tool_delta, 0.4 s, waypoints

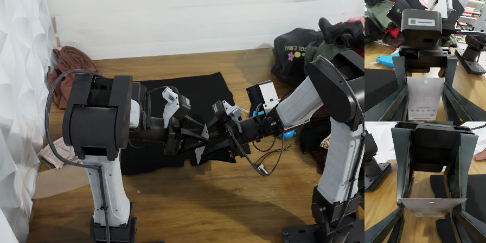R 50 773 696, -95 28 -17, -16 6 99, 67. L 42 739 701, 97 22 7, 10 -14 -98, 49. Camera 869, 0 70 71, 100 0 0

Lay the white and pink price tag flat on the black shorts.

R496504505496498500499 L499500500500500500490
